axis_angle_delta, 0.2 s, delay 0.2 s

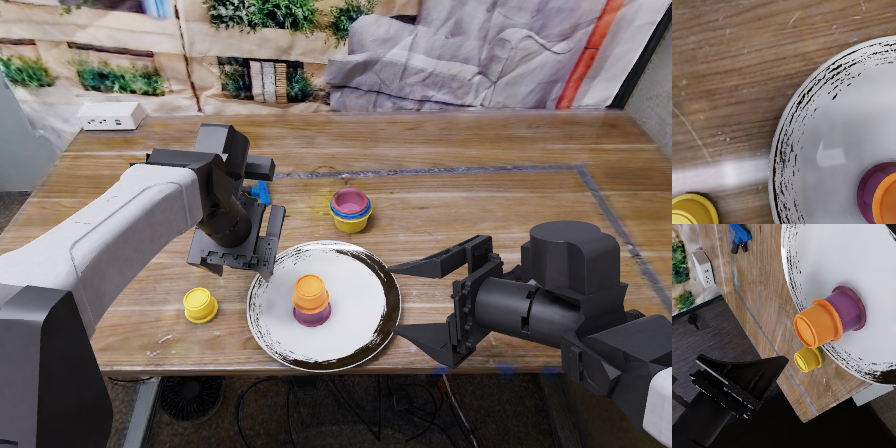R 285 -35 202, 57 69 -45, -54 -11 -84, 74. L 401 181 109, 41 -7 -91, -18 -98 -1, 74. Camera 4 36 626, 70 0 -72, -2 -100 -2

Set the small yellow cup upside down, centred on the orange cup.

right position: 0.0 0.0 0.0; rotation: -0.26 -0.41 -0.87 0.1
left position: -0.1 5.6 0.2; rotation: -0.19 -0.15 0.97 8.6; gripper: 7.3
